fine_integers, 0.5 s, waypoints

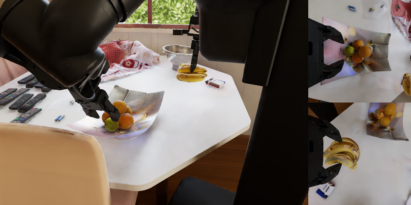R 187 -378 140, 2 20 -98, 30 -94 -18, 85. L 339 114 86, 9 -45 -89, -98 -19 0, 67. Camera -160 646 547, 43 -77 -48, -87 -48 0
18664,-37753,14022,-29172,-4370,-782,8487,33947,11415,8631,21517,-17769,5247,6728

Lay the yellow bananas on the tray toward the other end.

27612,-27080,15022,-30804,-4479,-1524,7883,30538,20044,15631,20698,-17185,6755,6762
